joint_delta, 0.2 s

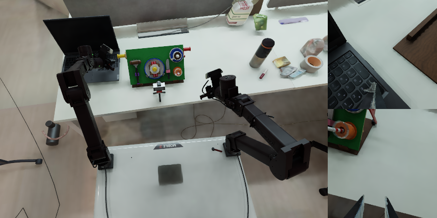R joints 15 50 31 -18 5 -5, 289 -239 142, 78 13 -62, 25 -96 10, 26. L joints 7 133 102 -19 39 39, 583 276 59, 57 -57 -59, -70 -71 1, 0. Camera -198 31 886, 46 -3 -89, -10 -100 -2

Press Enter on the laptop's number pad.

L499479521473508499500
